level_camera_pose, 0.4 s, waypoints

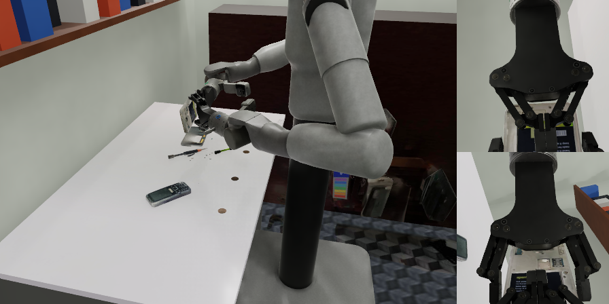R -83 433 1028, -18 1 -98, -18 -98 2, 0. L -97 433 1030, -52 12 85, 18 98 -2, 72. Camera 616, 0 49 87, 100 -1 0
R479608507482501402482402502000 L476608507448512585518598498072

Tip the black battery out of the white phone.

R479609504483499402512401498000 L476609507448493585489599501056
